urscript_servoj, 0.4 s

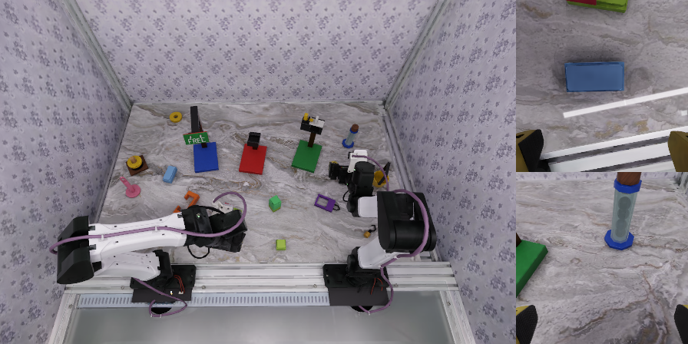R joints -3 88 21 41 2 -1, 379 -331 70, 89 -9 -45, -8 -100 4, 93. L joints -74 68 47 -59 -12 -59, 99 117 92, 24 -8 -97, -20 -98 3, 85. Camera -169 -1 957, 50 0 -86, 0 -100 -1
servoj([-0.0530, 1.5398, 0.3591, 0.7212, 0.0401, -0.0163]) # right
rq_move(0) # right
servoj([-1.2837, 1.1887, 0.8124, -1.0327, -0.2052, -1.0283]) # left
rq_move(21) # left

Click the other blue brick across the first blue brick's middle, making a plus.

servoj([-1.3377, 1.2014, 0.7862, -1.0131, -0.2653, -1.1001]) # left
rq_move(20) # left
